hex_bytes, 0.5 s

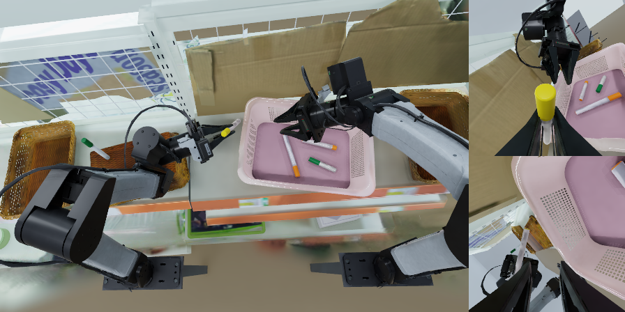R 75 603 329, -80 59 14, 43 72 -55, 33. L -57 575 306, 95 -6 31, 28 59 -76, 13. Camera 760, -7 92 38, 100 7 0

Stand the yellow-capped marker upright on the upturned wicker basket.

8808AA8884F99634F8A737C365E533AE55A4582FFF
